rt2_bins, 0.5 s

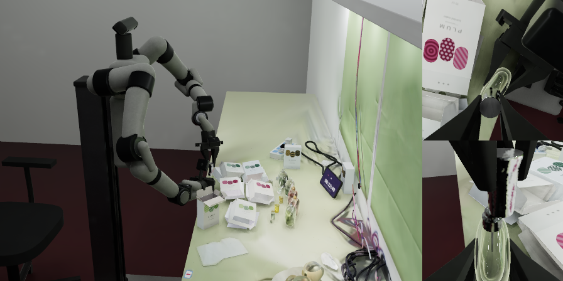R 300 4 33, 27 94 -20, 96 -27 0, 28. L 305 9 108, 12 -33 -94, -95 -32 -1, 18. Camera 471 -1756 857, -9 94 -34, 100 9 0

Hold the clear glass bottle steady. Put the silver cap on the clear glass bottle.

0 129 128 128 128 128 128 193 128 127 136 128 128 128 225
